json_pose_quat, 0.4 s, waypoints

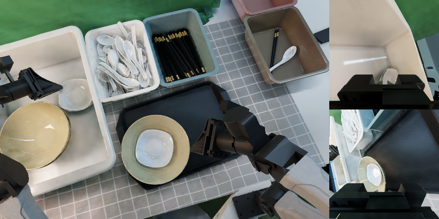R 202 -121 124, 39 49 -78, -27 -75 -60, 32. L 551 291 58, 44 -74 -51, -22 -64 74, 17. Camera 154 -12 766, 30 -7 -95, -26 -97 -1
{"right": {"position": [0.202, -0.121, 0.124], "rotation": [0.294, -0.924, 0.195, -0.148], "gripper": 0.032}, "left": {"position": [0.551, 0.291, 0.058], "rotation": [0.425, 0.868, -0.002, 0.257], "gripper": 0.017}}

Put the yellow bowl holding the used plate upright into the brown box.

{"right": {"position": [0.212, -0.106, 0.092], "rotation": [0.297, -0.925, 0.191, -0.143]}, "left": {"position": [0.552, 0.281, 0.053], "rotation": [0.427, 0.868, -0.010, 0.254], "gripper": 0.018}}
